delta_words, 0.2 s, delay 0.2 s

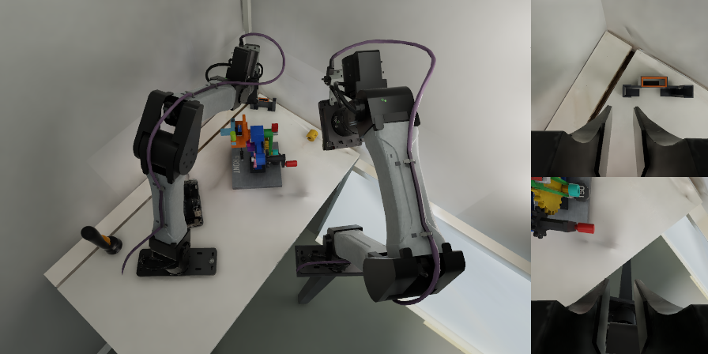R 153 596 401, -15 86 49, 98 6 20, 25. L -46 748 683, 11 64 76, 99 0 -15, 22. Camera 837, 1 88 47, 100 -1 0

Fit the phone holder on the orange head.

R open 1 L right 5 up 1 away 8 tipaway 1 ccw 1 close 1
